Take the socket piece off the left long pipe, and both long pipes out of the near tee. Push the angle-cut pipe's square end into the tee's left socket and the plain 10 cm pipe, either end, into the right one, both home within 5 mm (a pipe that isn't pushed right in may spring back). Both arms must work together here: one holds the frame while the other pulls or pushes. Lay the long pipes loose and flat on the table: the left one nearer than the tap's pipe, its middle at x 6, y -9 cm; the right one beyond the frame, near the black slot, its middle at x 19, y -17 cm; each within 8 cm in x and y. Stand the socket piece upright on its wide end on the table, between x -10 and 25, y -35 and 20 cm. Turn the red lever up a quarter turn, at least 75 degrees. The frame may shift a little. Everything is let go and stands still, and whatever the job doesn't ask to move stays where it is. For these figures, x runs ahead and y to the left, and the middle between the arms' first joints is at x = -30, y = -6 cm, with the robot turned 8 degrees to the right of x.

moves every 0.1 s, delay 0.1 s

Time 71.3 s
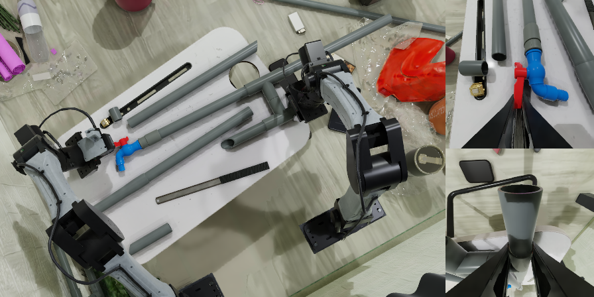C583 R545821315475597492541503409033 L425818292566568531543500410012

L500498501498499504490
L499496501496498507490
L500494500492497513490
L500493501490497517490
L500493501489496519490
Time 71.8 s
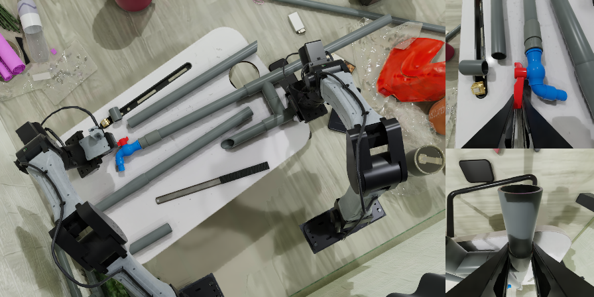C583 R545821315475597492541503409033 L425816292559575529543500410013

L501493500488496520490
L502494500488495520490
L503494500488495521490
L503494500488495521490
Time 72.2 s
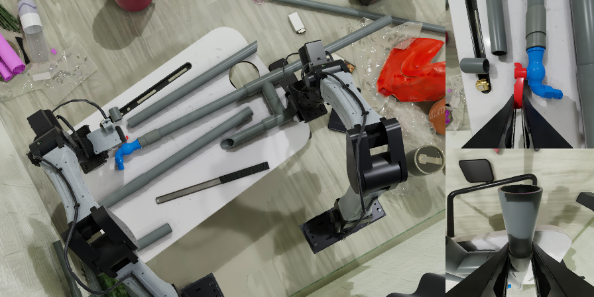C583 R545821315475596492541503409033 L425814292537591519545501411013

L504494500488494521490
L504495500488494521490
L505495500488494521490
L505495500488494522490
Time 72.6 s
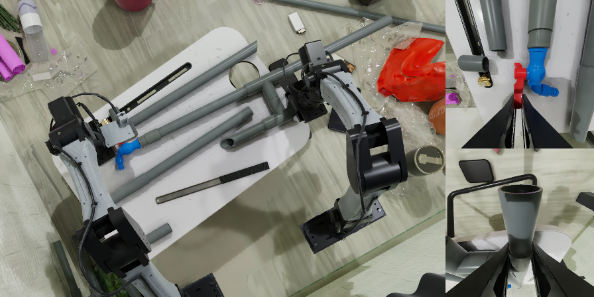C583 R545821315475597492541503409033 L426812293516598510547501412013

L504493502489494522490
L504493503489494523490
L504493503489494523490
L505494506489494523490
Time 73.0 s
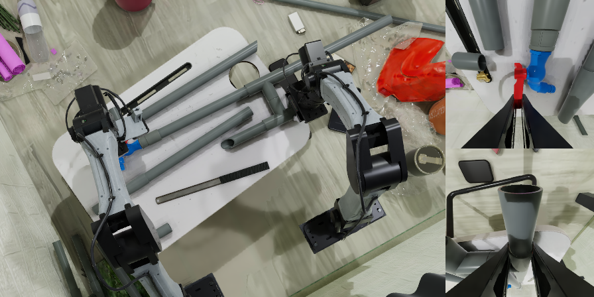C583 R545821315475596491541502409033 L428810293492600498550502413013

L506498507489495522490
L507503509489495522490
L508505508489495522490
L508506508490494522490
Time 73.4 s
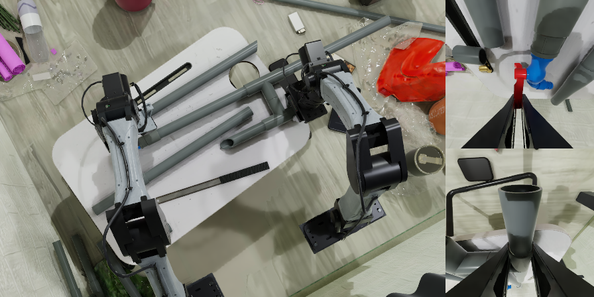C583 R545820315474596491541502409033 L429806293468594485551504414012

L508507508490494522490
L507508507492495519490
L506509507495495516490
L504510507498496510490
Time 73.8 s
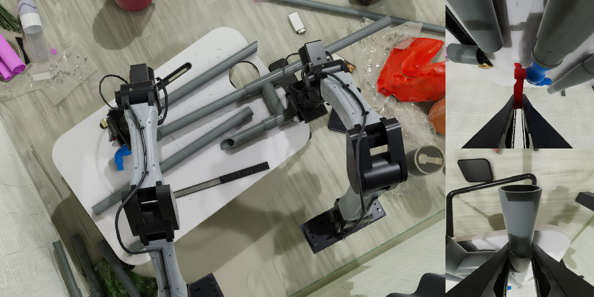C583 R545820315475596491541502409033 L431805294449582473552505415012

L503510506500497506490
L502510506501497503490
L502509505501497502490
L502509505501497502490
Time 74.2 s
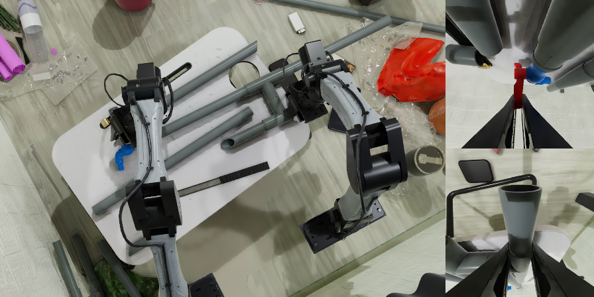C583 R545820315475597491541502409033 L432806295446579471553505415012

L502510505501497502490
L502509504502497502490
R499500498 L501506502502498501490
R499500497 L500503501
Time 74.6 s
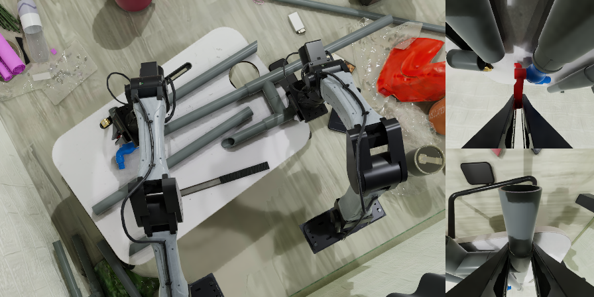C583 R546821316476597492541503409033 L432807296444578471553506415012

R498500497 L500502500
R498500497
R498500498
R499500498
R498500498
R498500498
R499500498
R499500498
R499500498
R499500498
R499500498
R499500498
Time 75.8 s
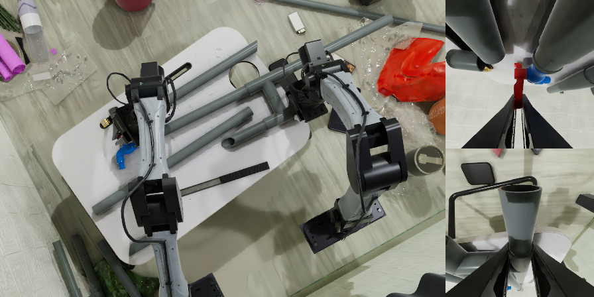C583 R546821316476597493541503409033 L432808295444578471553506416012

R499500498
R499500498
R499500498
R498500498
R499500498
R499500498
R499500498 L500500500500500500522
R499500498 L500500500500500500522
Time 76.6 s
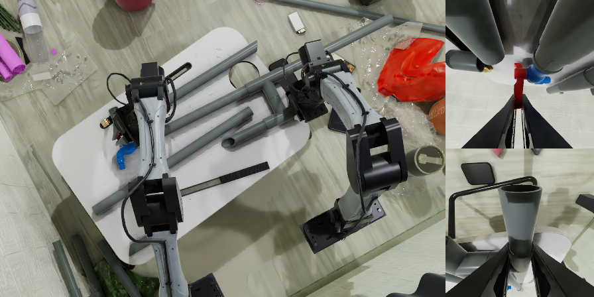C583 R546821316476597493541503409033 L433808296444578471554508416015

L499499499498502500515
L497496497494505500500
L496496497494506501500
L497496498494506501500
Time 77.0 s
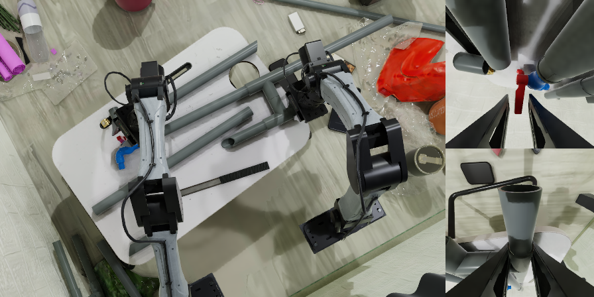C583 R546821315476597492541503409033 L434809297447580473558511419033

L502490501499505504500
L507483504503503507500
R501500503 L510478503510499508518
R501500503 L512472503516495508518
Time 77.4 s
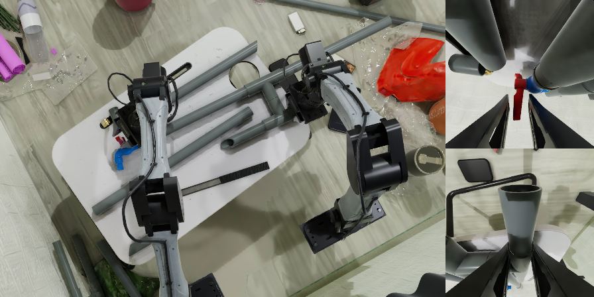C583 R545821315475596491541503409033 L434809296444578472555510417037

R501500503 L507472500518488504508
R501500503 L502476498519482500500
R502500504501500498507 L500484496519478496500
R502500505 L499486494519476493500
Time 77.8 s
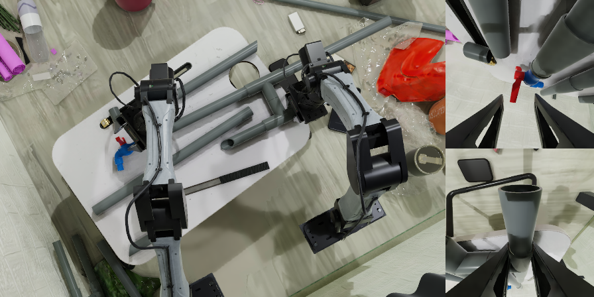C583 R545821315475596491541503409033 L437805296444579476562521424050

R502500505501500498520 L497485492520475492500
R502500505502500498519 L496484491520475492500
R504501506502500497510 L498485490520475492500
R505501506502500496500 L499489489519475491500
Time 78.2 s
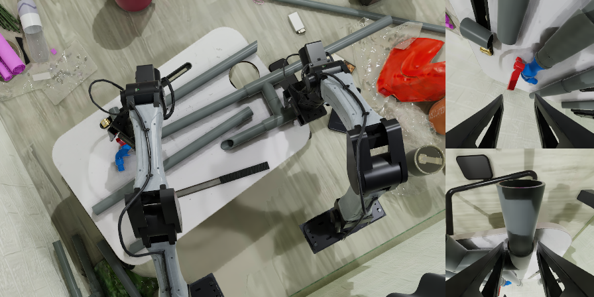C583 R544820314473596491541503409051 L435802292455586476579526444050

R505501506502500496500 L499492490518475491500
R505501506502500497500 L500492490517475490500
R504501505502500497500 L500491490518475490500
R503500504 L500491491518475490500
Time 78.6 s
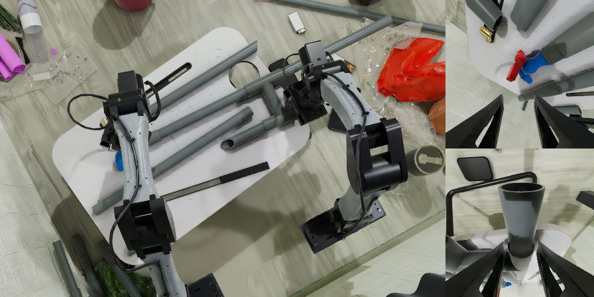C583 R545821315474596491541503409051 L434802288467592480591526468050

R502489503 L500490491518475491500
R501477502 L500490491518475491500
R500466501 L500491491517475490500
R499459502 L500491491517476490500
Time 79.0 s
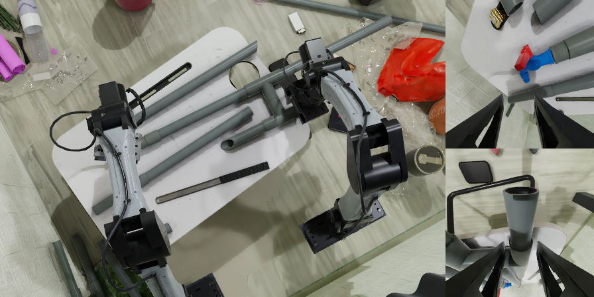C583 R546817315477597488541499409051 L432801283479597488598521497050

R488459502504499503489 L500492492517476490500
R478463501504498504489 L501492492517476490500
R467477496502497504494 L501492493517476490500
R462487493501499505500 L501492493517476490500
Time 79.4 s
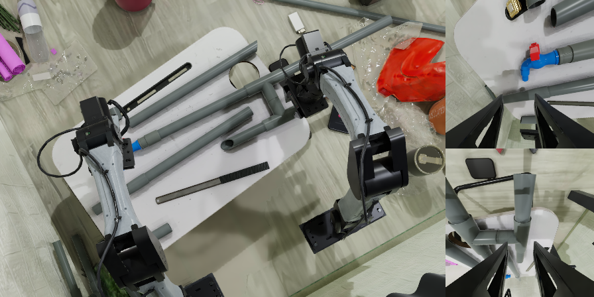C583 R541807315477597489545501411041 L430801279488599499597512523050

R459493491500500505500 L501492492514475490500
R458496491499500506500 L501493492511474490500
R457498493498501506500 L501494493508473491500
R457501492497501505500 L500494494506472492500
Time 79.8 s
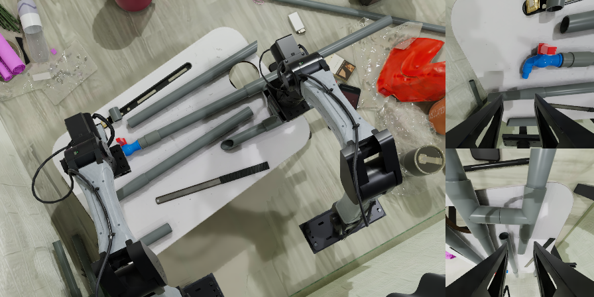C583 R530806313476596489549503413041 L429801276495600505590502544050

R457503491496501505500 L500494494504472492500
R456502491497501505500 L499493493503471492500
R459501492497501505500 L499494491502471492500
R462500492497501505500 L499495490502471492500
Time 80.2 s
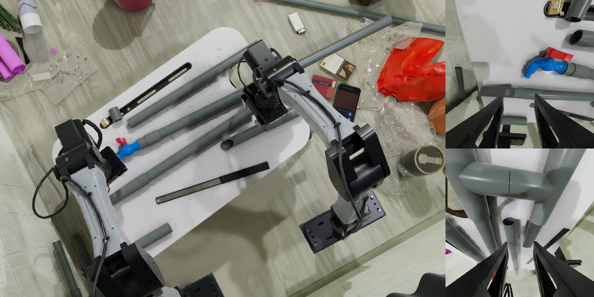C583 R517808310474596487553503415041 L428801273499600506575496566050

R475499495497502504500 L500496490502471492500
R486499497497503503500 L500495490501471492500
R494498499498503503500 L500494490501471493500
R495499499498502503500 L500495491501471493500
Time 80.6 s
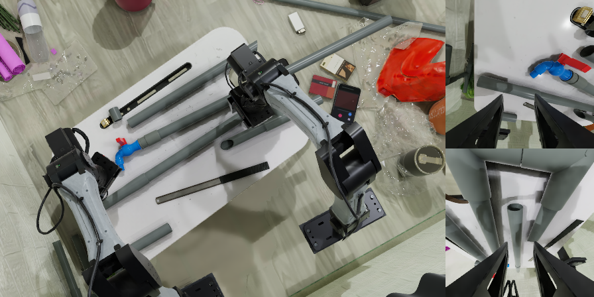C583 R510808309473595486553503415041 L426802269505600505551493586050

R495499499498502503500 L500495490501470493500
R496499499498502503500 L500495491502470492500
R497499499498502502500 L500495491502470492500
R498499499 L500495492502471493500
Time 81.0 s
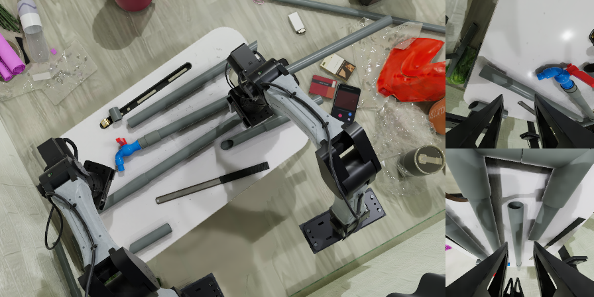C583 R509808309471594485552503415041 L426804264511599505525493597050

L500496492501471493500
L499496493501471493500
L498496493502471493500
L498496494502471493500
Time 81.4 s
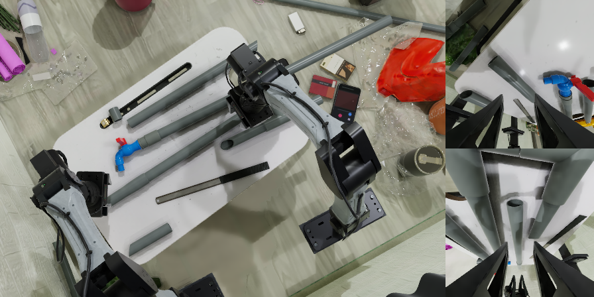C583 R509808308470594484551502414041 L426805260516599505497495600050

L498495494502471493500
L498495495502473494500
L498495497502479496500
L498495498502480496500
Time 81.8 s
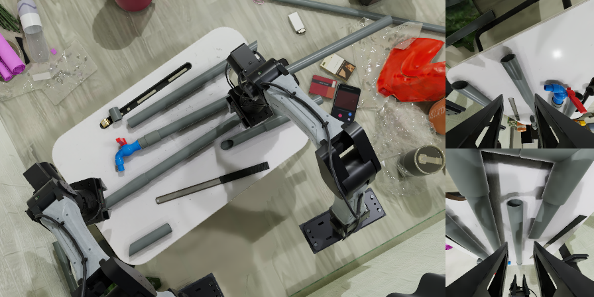C583 R509808308470594484551502414041 L425806256520598508474497597050

L498495498502479496500
L498495497502481496500
L498494498503483496500
L498494499503485497500
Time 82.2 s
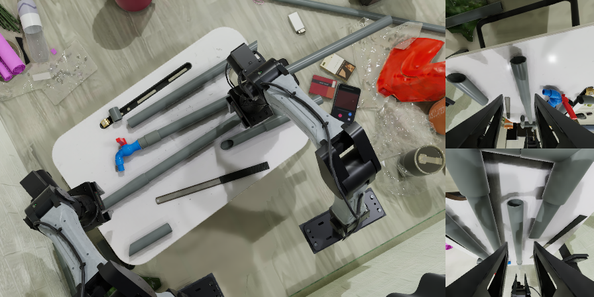C583 R509807308470594484551502414041 L425806254522597510456500590050

L499494500503489498500
L499494502503493499500
L499494503503495500500
L498494503503496500500
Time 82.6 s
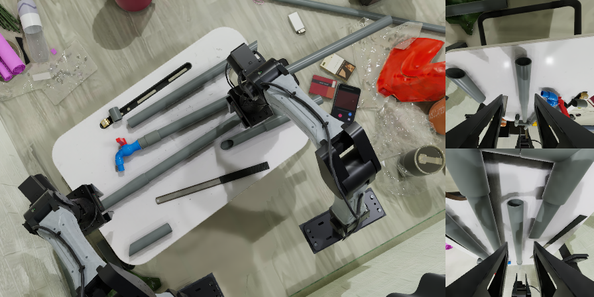C583 R509807308470594484551502414041 L425806253523597512450501587050

L499494503503497500500
L499494503504497500500
L499494502503498500500
L499496501
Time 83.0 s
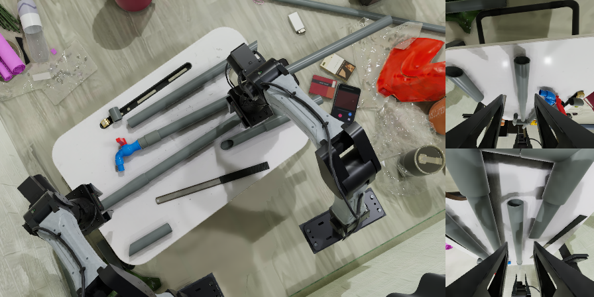C583 R509807308470594484551502414041 L425806254522597514448500586050

hold
hold
hold
R499510501 L503509505
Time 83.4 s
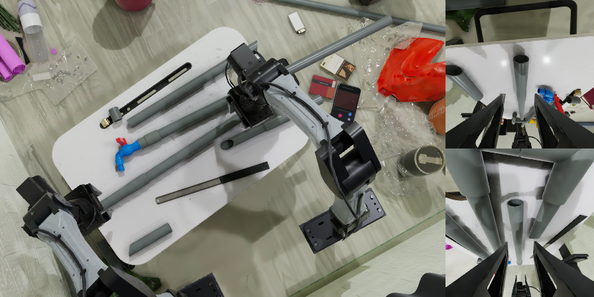C583 R509807308470594484551502414041 L425805254522596515448499585050

R498520502 L507518509
R499519500 L509518506
R504522495 L512521504498501498500
R504522494 L510523504
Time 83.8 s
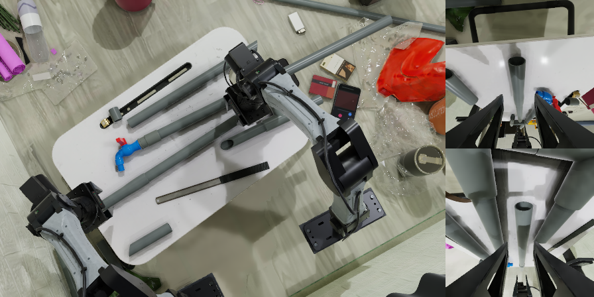C583 R507811311468594486551505414041 L425808256520596517446496584050

R504523493 L510524503497501498500
R505521492497500498500 L510523501496501497500
R505518492498500498500 L509522501496501497500
R505513493 L508518500497502497500
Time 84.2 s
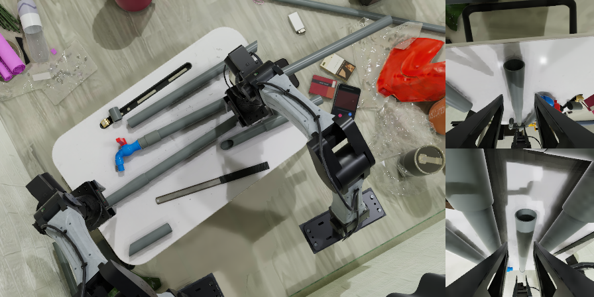C583 R507816311468594487551505414041 L426813257519596518446495584050

R506513492497500498500 L508517499497502497500
R505514492497500498500 L507517499497502497500
R505516492497500498500 L507519499497502498500
R505516492498500498500 L507519499497502498500
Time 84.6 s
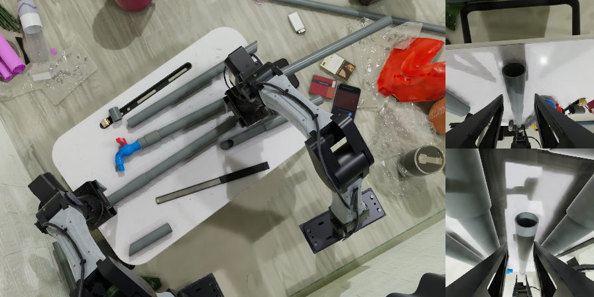C583 R507818311468594486551505414041 L426815257520596518446495584050

R505513492 L508517499497502497500
R505510492498500498500 L508514499497502497500
R505509492497500498500 L508512499497502497500
R505509492497500498500 L507511499497502498500
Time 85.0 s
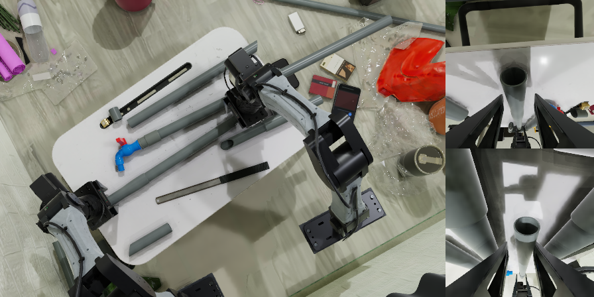C583 R507820311468594486551504414041 L426817257520596518446495584050

R504506494 L507511499497502498500
R502503496 L507511499497502498500
R502503497 L506509499498502498500
R502503497 L503505499
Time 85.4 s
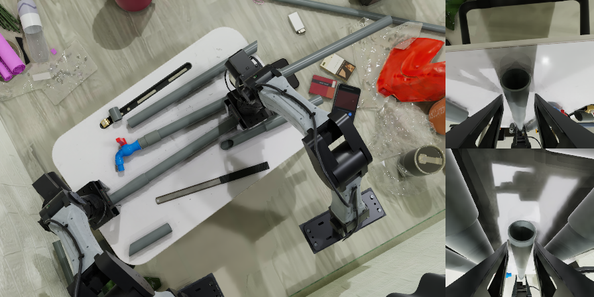C583 R507821310469594485551503414041 L427819257522596516447498585050

R502503497 L501502500
R502503497
R502500497
R502498497
R502498497
R501498498
R501498498
R501498498
R501498498
R501498498
R501498498
R501499498
R501498499
hold
R501498499500500500460 L499499500500500500460
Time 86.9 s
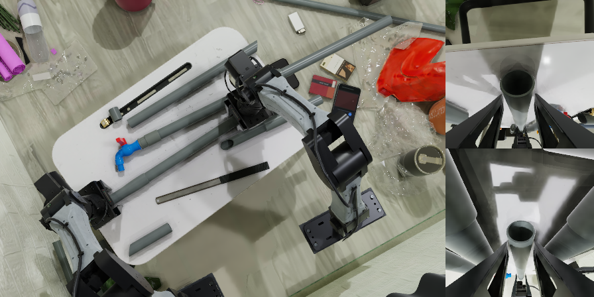C583 R508821310470594485551503414041 L428820257522596516447498585050

R500498501501500501460 L500499500500500500460
R499498501501500501476 L500499500500500500473
R500498501501500501476 L500499500499499500475
R500498501501500501476 L500499500499499500475
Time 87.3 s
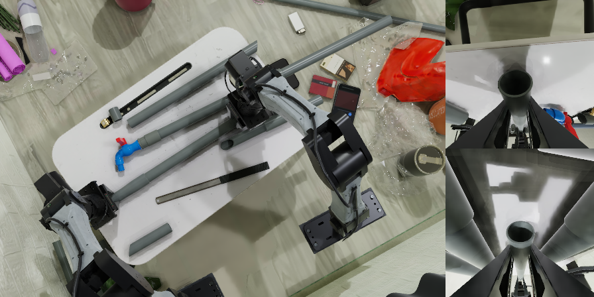C583 R508821309470594484551502414025 L428820257522596516447498585026

L499499500500499500475
R502499504 L496499499500500501490
R504500507502501501490 L494499497499500502490
R506499508503501500490 L490498495498500503490
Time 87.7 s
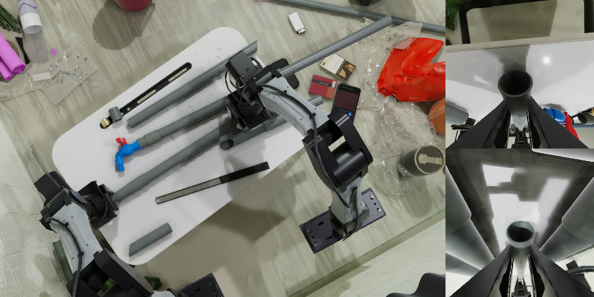C583 R508821309470594484551502414025 L428820257522596516448498585026

R510498511504502497490 L486497493497500504490
R513497513504502497490 L485495493498500504490
R514495515505501497490 L482493492498499504490
R516494517504501498490 L478492490499499505490
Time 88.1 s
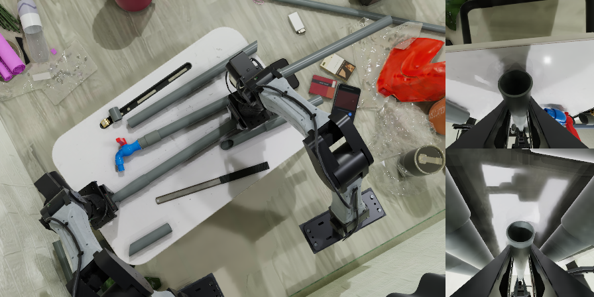C583 R508821309470594484551502414026 L428819257523596514448500585026

R519493519505502498490 L473492489499498507490
R521492522506502498490 L468491487498498509490
R523491524509503496490 L464490485496497511490
R523492524511504494490 L463491485494496514490
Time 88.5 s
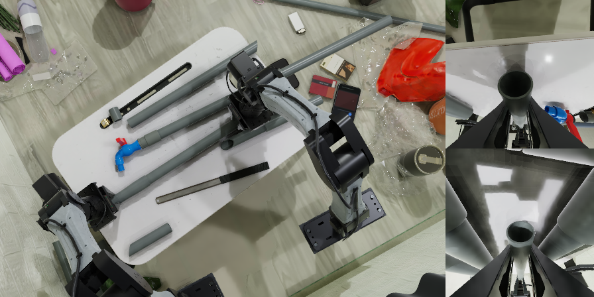C583 R509820308470594483552501414026 L428818256526595515448501585026

R524491525512506492490 L461490483494496516490
R523490526513508491490 L460487482493495517490
R522489524514508490490 L461483482493496518490
R520488522513508491490 L461478483493496518490
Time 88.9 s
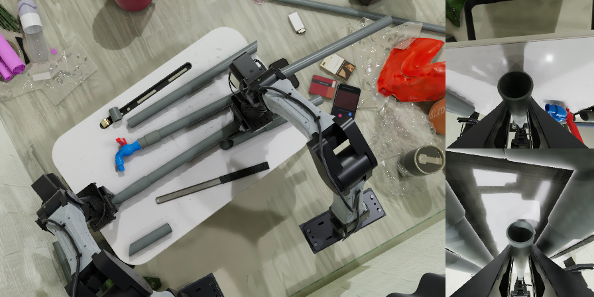C583 R510819307470594485550502414026 L428818255526596514448501585026

R516489518510505496490 L466476486495497515490
R515493517507504499490 L466479487497497513490
R513497516505504501490 L466482487498498512490
R513497517505504500490 L467484488498497512490
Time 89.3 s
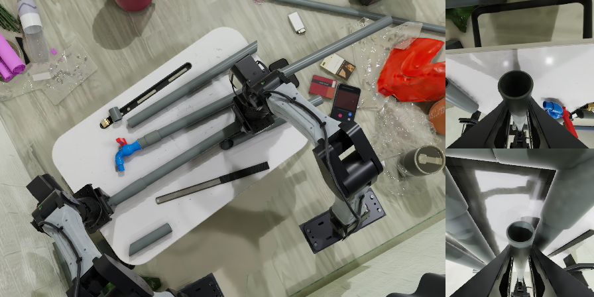C583 R512817307468594486549503413026 L425814254523597512448502585026

R510495517506503499490 L472486491499497512490
R502492513506501501490 L483487495500499509490
R498491510505500502490 L487487498501500507490
R498490510505500502490 L488487499501499506490
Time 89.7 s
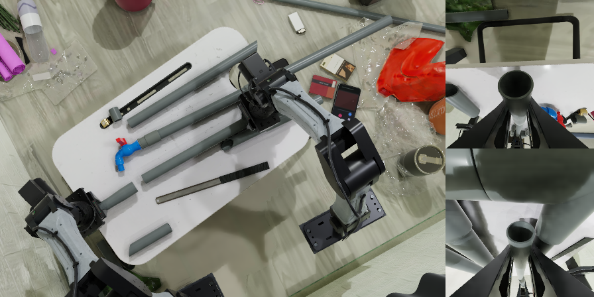C583 R515818308471595488546503411026 L421814251518598510446502584026

R498491510505500502490 L488487500502499506490
R497491510505500502490 L490488501502499505490
R498494508503500502490 L493492500501500503490
R498496505 L497497500
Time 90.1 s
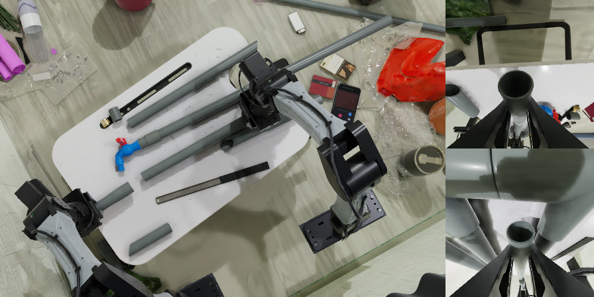C583 R515817310470595491546506411026 L418811251513599511446498584026

R498497505
R497497504
R497497503
R498498502
